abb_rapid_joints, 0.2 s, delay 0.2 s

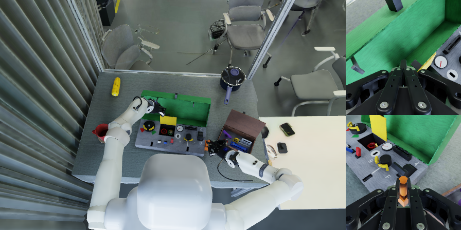R joints -53 -57 100 -96 20 6 -4, 416 -220 124, 63 53 -57, 63 -77 -2, 15. L joints -83 3 -132 -32 26 -25 -24, 599 56 173, 37 -44 -82, -77 -64 -1, 0. Camera -22 -19 1273, 47 2 -88, 5 -100 1
T_ROB_R: MoveAbsJ [-53.3,-57.4,100.3,-96.3,19.8,6.2,-4.5], vmax, fine, tool0;
T_ROB_R: g_MoveTo 14.9;
T_ROB_L: MoveAbsJ [-82.6,2.5,-132.0,-32.1,26.1,-25.5,-23.5], vmax, fine, tool0;
T_ROB_L: g_MoveTo 0.0;

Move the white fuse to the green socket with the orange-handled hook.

T_ROB_R: MoveAbsJ [-52.3,-56.1,100.6,-94.0,20.1,5.8,-5.7], vmax, fine, tool0;
T_ROB_R: g_MoveTo 0.0;
